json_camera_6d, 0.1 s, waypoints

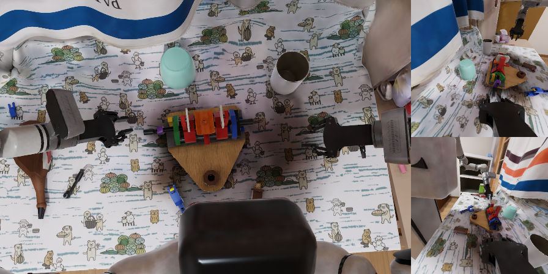R 229 4 832, -83 7 55, -4 -100 6, 22. L -195 -27 892, 64 -14 75, 39 91 -16, 27. Camera 964, 0 -20 -98
{"right": {"position": [0.229, 0.004, 0.832], "rotation": [-0.551, -0.027, -0.834, -0.043, -0.997, 0.061], "gripper": 0.022}, "left": {"position": [-0.195, -0.027, 0.892], "rotation": [0.657, -0.400, -0.639, 0.393, 0.905, -0.163], "gripper": 0.027}}

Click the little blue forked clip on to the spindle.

{"right": {"position": [0.229, 0.005, 0.832], "rotation": [-0.557, -0.020, -0.831, -0.048, -0.997, 0.056], "gripper": 0.022}, "left": {"position": [-0.225, -0.036, 0.886], "rotation": [0.650, -0.510, -0.563, 0.507, 0.843, -0.178], "gripper": 0.028}}
